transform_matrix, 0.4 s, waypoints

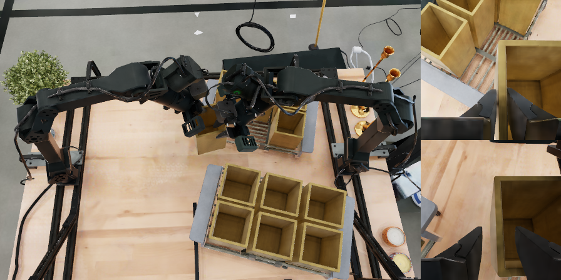R 36 -30 272, -14 62 -77, 97 23 1, 25. L 110 12 256, 13 -56 -82, -97 -24 0, 6. Camera -288 1 1034, 36 -1 -93, -4 -100 0
right matrix: -0.187 0.973 -0.137 0.036 0.751 0.232 0.619 -0.030 0.634 0.013 -0.774 0.272; gripper: 0.025
left matrix: 0.197 -0.972 0.132 0.110 -0.796 -0.237 -0.557 0.012 0.572 0.005 -0.820 0.256; gripper: 0.006

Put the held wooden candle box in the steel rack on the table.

right matrix: -0.186 0.973 -0.134 0.032 0.750 0.229 0.621 -0.010 0.635 0.015 -0.772 0.255; gripper: 0.000
left gripper: 0.000
